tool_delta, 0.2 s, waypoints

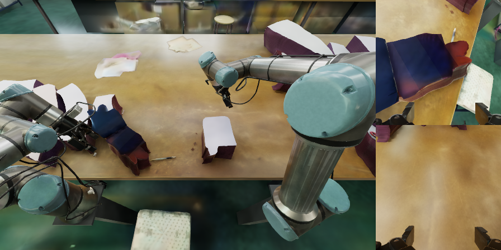R 243 630 622, 52 85 2, 0 2 -100, 87. L -403 601 327, 51 85 -13, 36 -35 -86, 88. Camera 762, 0 81 58, 100 0 0

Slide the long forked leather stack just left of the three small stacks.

R416580447500503503499 L501500500500500501499
